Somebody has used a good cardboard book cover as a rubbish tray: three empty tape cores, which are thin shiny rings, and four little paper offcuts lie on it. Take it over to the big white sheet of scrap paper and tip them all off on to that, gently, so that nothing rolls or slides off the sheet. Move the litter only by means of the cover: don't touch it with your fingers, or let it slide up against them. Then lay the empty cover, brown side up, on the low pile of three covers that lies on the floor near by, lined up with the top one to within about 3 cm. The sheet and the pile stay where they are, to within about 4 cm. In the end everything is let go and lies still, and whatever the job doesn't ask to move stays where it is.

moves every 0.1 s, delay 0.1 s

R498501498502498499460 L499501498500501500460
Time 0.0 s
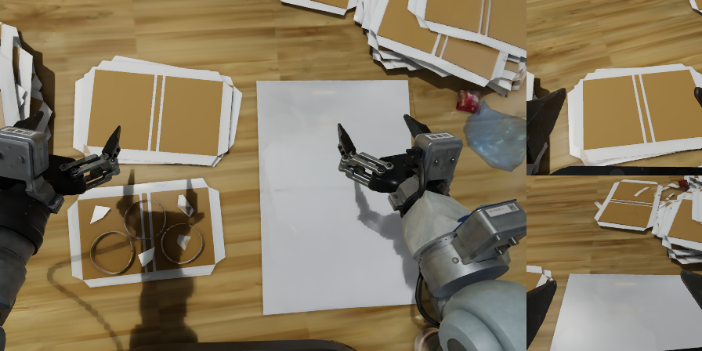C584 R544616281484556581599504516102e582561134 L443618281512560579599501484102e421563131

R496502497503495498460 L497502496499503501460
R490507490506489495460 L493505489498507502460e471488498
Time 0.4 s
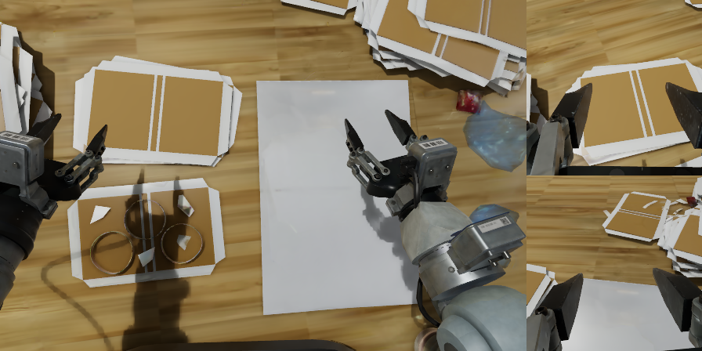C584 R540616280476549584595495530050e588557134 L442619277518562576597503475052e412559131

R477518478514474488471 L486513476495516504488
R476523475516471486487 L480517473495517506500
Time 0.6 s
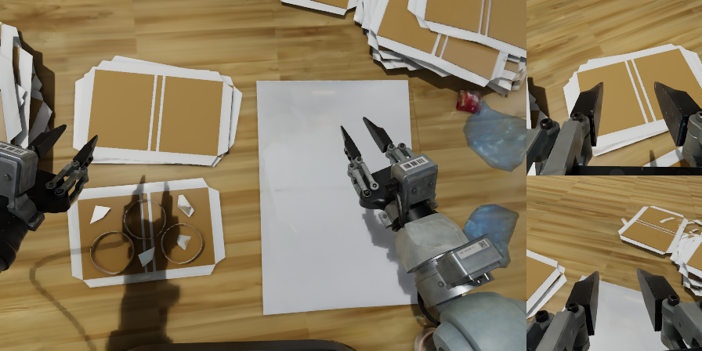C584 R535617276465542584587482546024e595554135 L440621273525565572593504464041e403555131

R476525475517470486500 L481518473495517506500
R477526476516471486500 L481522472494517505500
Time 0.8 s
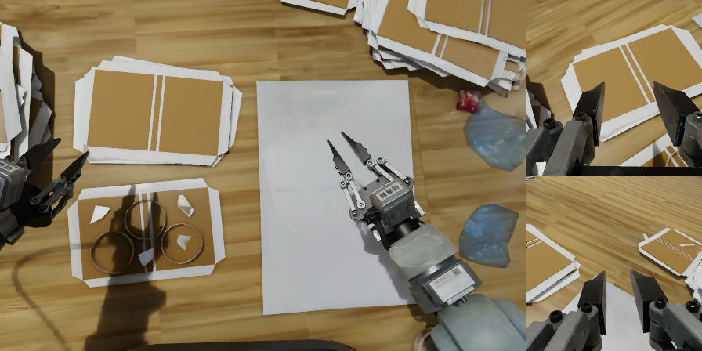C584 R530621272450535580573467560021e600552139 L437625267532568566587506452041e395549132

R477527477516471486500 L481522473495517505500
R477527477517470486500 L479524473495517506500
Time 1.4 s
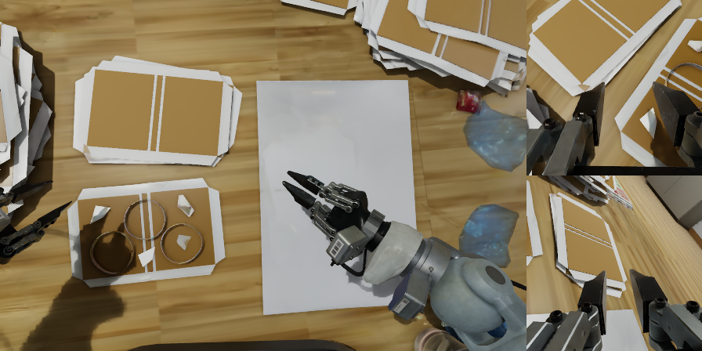C584 R513635257417530547511426566021e604556156 L427638252546578543562508422041e377536141

R478530481517471486500e505504547 L480529475495517505500
R477532479517470486500 L481530475495518505500
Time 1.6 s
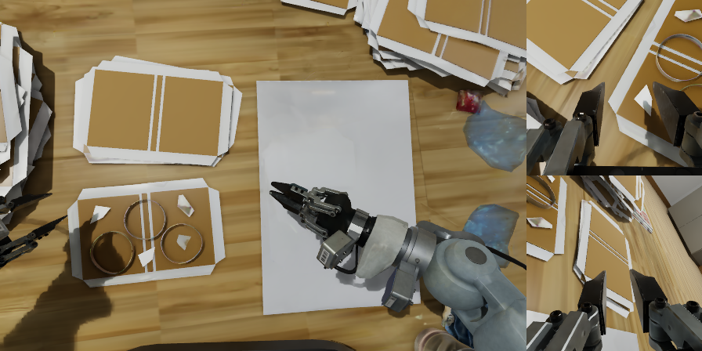C584 R509641253412534533490418556021e604558165 L424643247548580535551507414041e374534145

R476531479518471487500 L480532476494518506500
R477531480517473488500e495503545 L482531477495516505500
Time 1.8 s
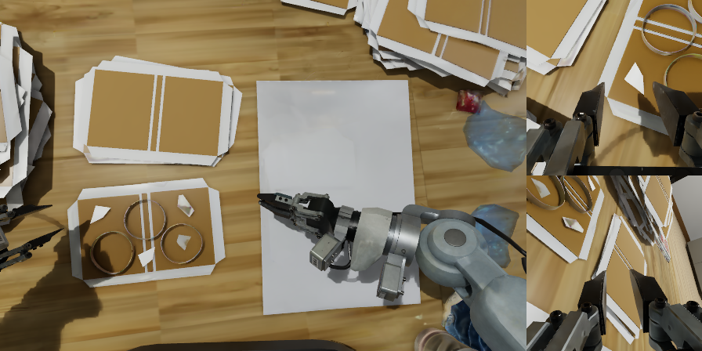C584 R504648249410540519470413540021e603559173 L421649241549584525539505408041e372534149

R478530482516473488500e497499549 L483530479495515505500
R482528483514476489500 L484528481495514504500
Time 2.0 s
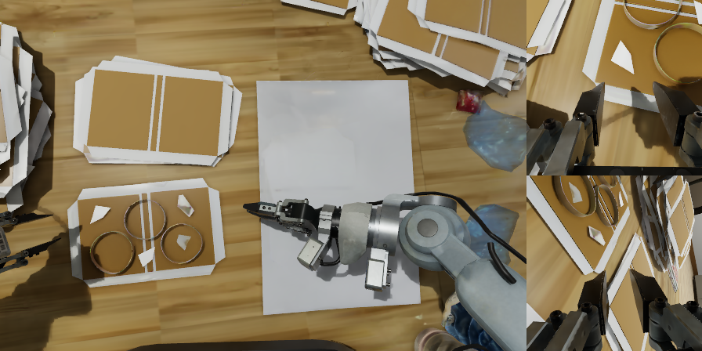C584 R499654245411546507456413523021e602559181 L418655237548586517528503404041e372535153

R483524486512480491500 L486524486497512503500
R487520488509484493500e493498530 L488520489497509503500
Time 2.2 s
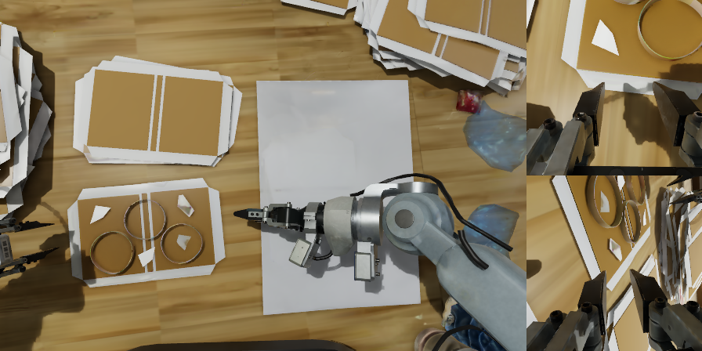C584 R496659241415552498448415508021e600560188 L415660234548587511519502402041e372537156

R489515492508487494500e496495530 L492516489497507502500
R495511494505491496500 L495510495499504501500
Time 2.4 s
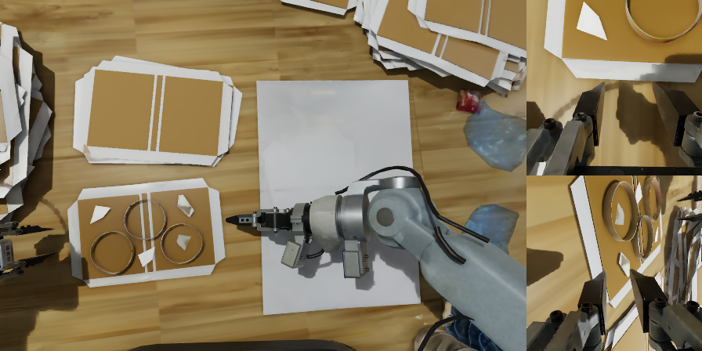C584 R493662240417556494444417499021e599559193 L413663232547588506513500401041e373538158

R496508494503495497500 L496507496499502501500
R500505497 L499504498
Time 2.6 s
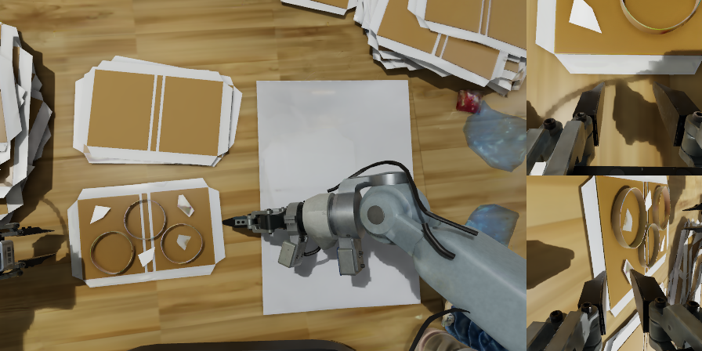C584 R492664239419557492443418495021e599559196 L412665231546588505512500401041e373539159

Re501497507 L499501499
Re501497507
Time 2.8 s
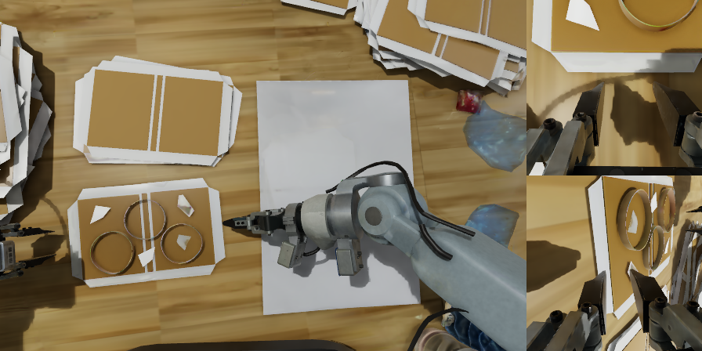C584 R492664239419558492443418494021e599559197 L412665231546588505512500401041e373539159

hold
hold
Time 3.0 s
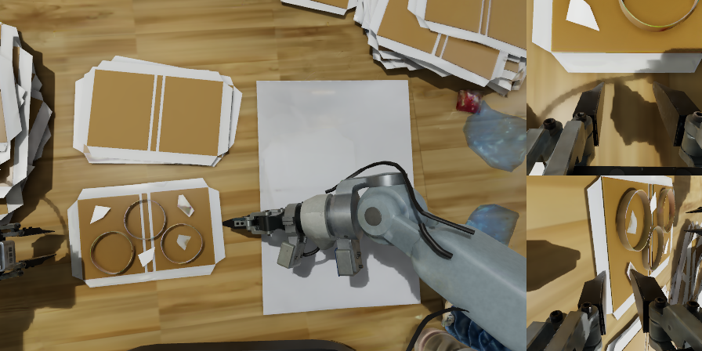C584 R492664239419558491442418494021e599558197 L413665231546588505512500401041e373539159

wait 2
R502509499499500502500 L503509499
R503518497499500504500 L506517500500501500500
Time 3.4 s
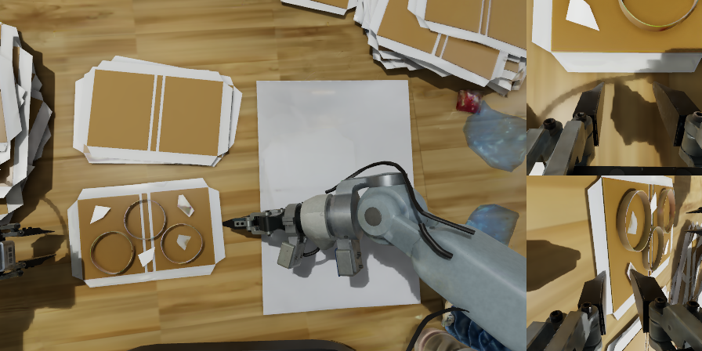C584 R492664239418556491444417494021e598559198 L412666231546589505511499401041e374540159

R503522497499501503500 L507516501
R502519498499501502500 L502511502
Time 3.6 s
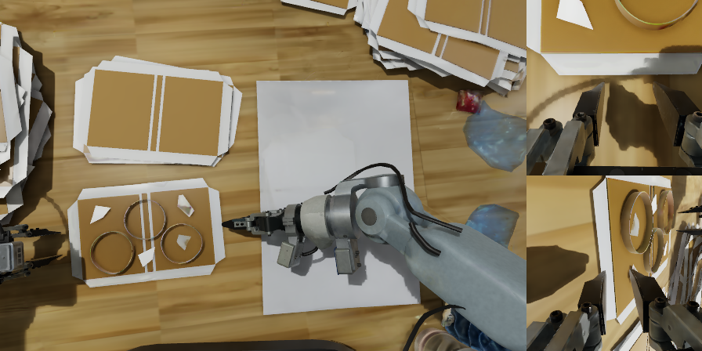C584 R492668238416554491446416495021e595560199 L414670230547588504510499401041e375542160

R497512499e490502512 L500507503
R496508499500500501500e492500513 L501506502
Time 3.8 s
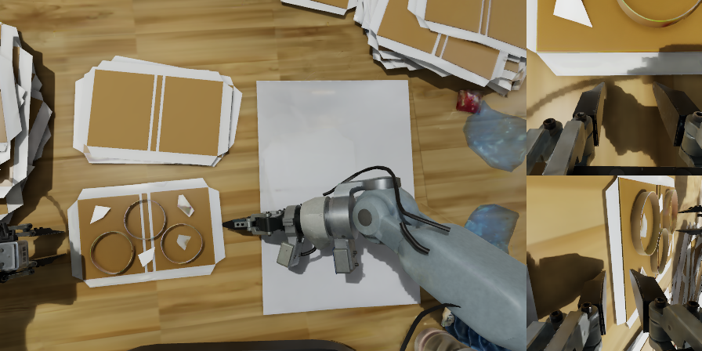C584 R491670238415552492448415496021e593561200 L414671230546588504511499401041e376544160

R493505499 L501503502
R491504497500499501500 L500502502
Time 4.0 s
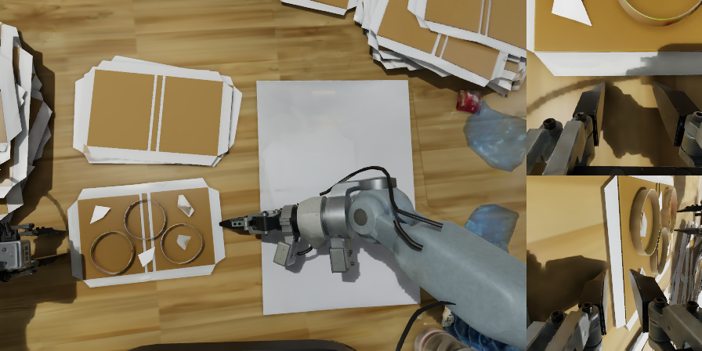C584 R489670238414551492449414495020e592561202 L414671231547588504510499401041e376544160

R489503497 L500502501
R491503497499500501500 L500502501
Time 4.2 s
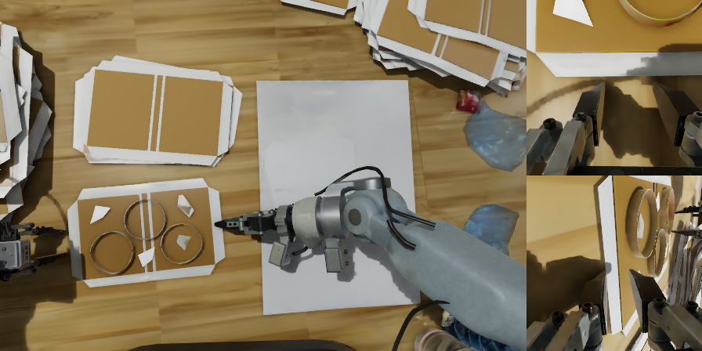C584 R487670238414550491450413495020e591562202 L414671231547588504510499401041e376544160

R491499498499500504500 L500502500
R492496497499500506500e492501508 L500502500
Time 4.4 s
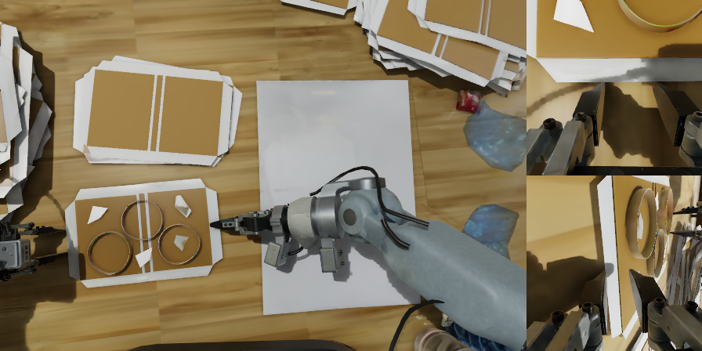C584 R485670238413548491453412495020e589563203 L414671231547588504510499401041e376544161

R492492498499500507500e492500509 L500502500
R493490499499499508500 L500502500
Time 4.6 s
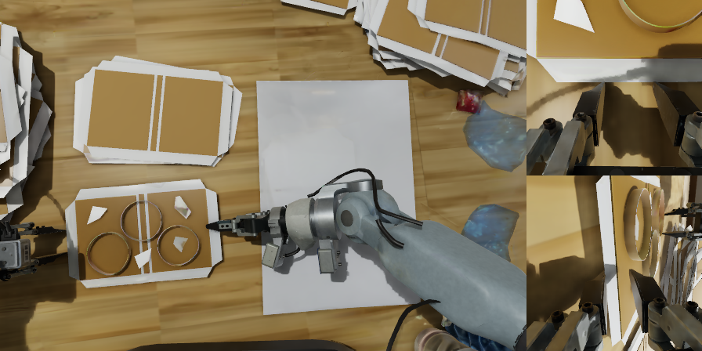C584 R483668237410543491457410496020e588563204 L414671231547588504510499401041e376544161

R496489500499500510493 L500502500
R500490500499500509493 L500502500
